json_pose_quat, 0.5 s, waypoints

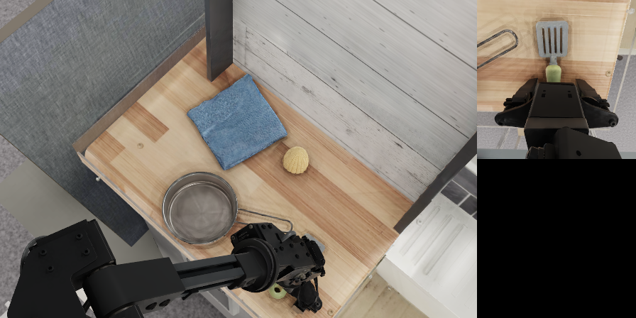R 232 -82 12, 0 0 -100, 4 -100 0, 50. Camera 96 -132 761, 28 25 -93, 67 -74 0
{"arm": {"position": [0.232, -0.082, 0.012], "rotation": [0.001, 1.000, 0.018, 0.000], "gripper": 0.050}}

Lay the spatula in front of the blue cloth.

{"arm": {"position": [0.235, -0.082, 0.020], "rotation": [0.002, 1.000, 0.031, 0.004], "gripper": 0.035}}
